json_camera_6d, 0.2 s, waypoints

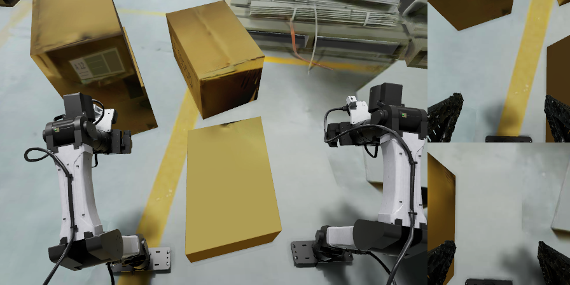R 397 -14 760, -2 13 99, 100 -2 2, 94. L -303 9 754, 1 11 99, 100 -5 -1, 94. Camera 940, -2 -55 -83
{"right": {"position": [0.397, -0.014, 0.760], "rotation": [-0.026, -0.991, 0.129, 0.999, -0.023, 0.022], "gripper": 0.094}, "left": {"position": [-0.303, 0.009, 0.754], "rotation": [-0.047, -0.992, 0.115, 0.999, -0.048, -0.008], "gripper": 0.094}}

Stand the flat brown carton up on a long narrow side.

{"right": {"position": [0.391, -0.009, 0.766], "rotation": [-0.026, -0.991, 0.129, 0.999, -0.023, 0.022], "gripper": 0.054}, "left": {"position": [-0.296, 0.013, 0.760], "rotation": [-0.047, -0.992, 0.115, 0.999, -0.048, -0.008], "gripper": 0.054}}
